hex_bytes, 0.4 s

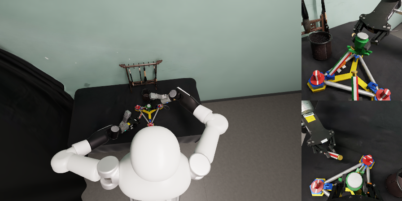R -36 1099 480, -79 61 -8, -10 0 99, 34. L -130 1170 393, 62 53 58, 74 -15 -65, 14. Camera 1267, -2 90 44, 100 2 0

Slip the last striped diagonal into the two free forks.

800800800800800800FFF9239228C683FB49682FFF
